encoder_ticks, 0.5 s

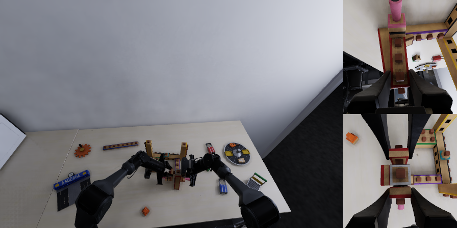R joints 20 93 -59 35 51 -84, 284 -96 148, 9 50 -86, 99 -11 5, 31. L joints -29 106 -69 -56 50 -78, 291 -17 147, -1 -70 -72, 99 -9 7, 31. Camera -40 7 971, 69 -4 -72, -3 -100 2
2273,3105,1375,2443,2629,1095,31,1720,3258,1261,1416,2617,1162,31

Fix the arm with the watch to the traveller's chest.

2279,3099,1367,2458,2625,1097,19,1705,3265,1246,1390,2618,1153,18
